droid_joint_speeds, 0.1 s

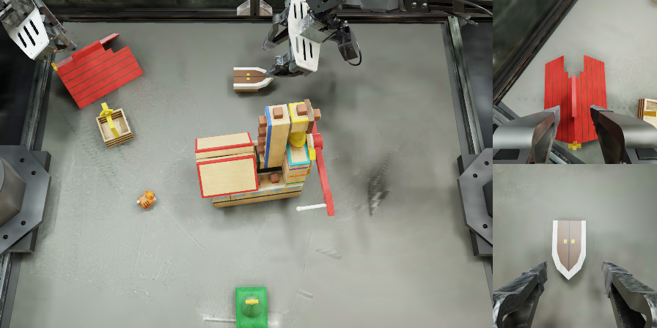R joints -38 20 11 28 39 122, 262 -26 78, -1 50 -87, 100 2 0, 54. L joints 78 -24 49 -29 43 65, 272 343 129, 31 -41 -86, -83 -56 -3, 30. Camera -267 12 839, 38 0 -92, 1 -100 0

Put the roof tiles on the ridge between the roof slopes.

[0.01, 0.03, -0.02, 0.00, -0.01, 0.01, 0.00, 0.00, 0.05, 0.01, -0.06, -0.02, 0.02, 0.45]
